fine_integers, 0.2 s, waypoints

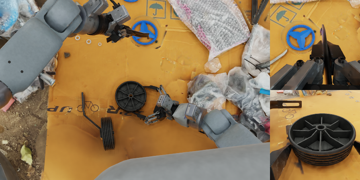R 366 -1 16, 46 81 -37, 87 -49 1, 98. L 550 -9 167, 11 -63 -77, -95 -31 11, 6. Camera 98 38 1170, 25 -3 -97, -12 -99 0
36642,-92,1580,-19131,-11194,-13060,9797,54993,-861,16699,21124,-14746,6556,649

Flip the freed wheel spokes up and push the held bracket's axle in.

36337,283,1408,-19289,-11145,-13003,8740,54996,-865,16703,21151,-14592,6489,0
